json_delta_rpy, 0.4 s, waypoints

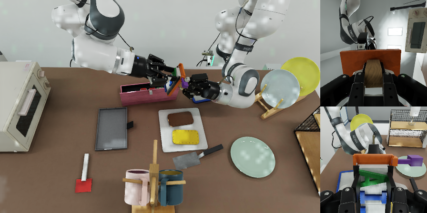R 485 42 311, -9 92 -37, 100 10 -1, 42. L 480 75 262, 5 -92 39, 5 -38 -92, 25. Camera 1059 -28 894, -59 3 -81, 2 100 3

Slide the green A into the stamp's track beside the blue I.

{"right": {"position": {"x": -0.4, "y": -12.3, "z": -12.6}, "rotation": {"roll": -0.4, "pitch": 0.3, "yaw": 0.1}, "grip": 0.08}, "left": {"position": {"x": -0.6, "y": 0.0, "z": -1.5}, "rotation": {"roll": 0.2, "pitch": 0.1, "yaw": 0.0}, "grip": 0.00}}
